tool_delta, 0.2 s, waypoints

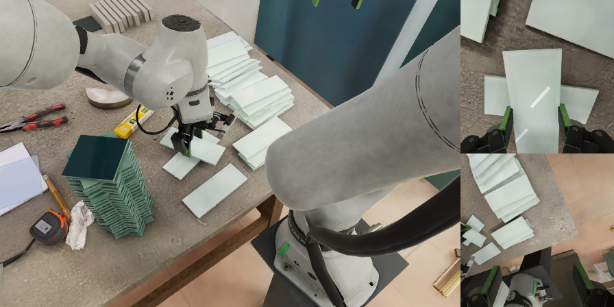R 227 388 684, -14 99 -7, 97 15 17, 91. L -93 676 529, -3 100 -2, -42 -3 -91, 60. Camera 710, 0 80 59, 100 -1 0

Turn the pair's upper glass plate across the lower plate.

R500500500 L503506498502502521460
